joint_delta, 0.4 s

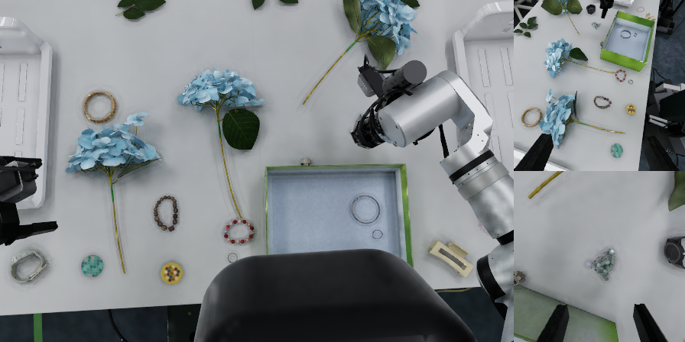R joints -44 -38 28 -78 -43 76 -84, 412 -232 89, 16 7 -99, 40 -92 0, 63. L joints -9 54 30 -106 101 99 151, 284 320 324, 14 -68 -72, -96 -27 7, 88. Camera 166 13 1055, 18 -1 -98, -6 -100 0

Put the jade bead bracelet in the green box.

R460549513639503432450501
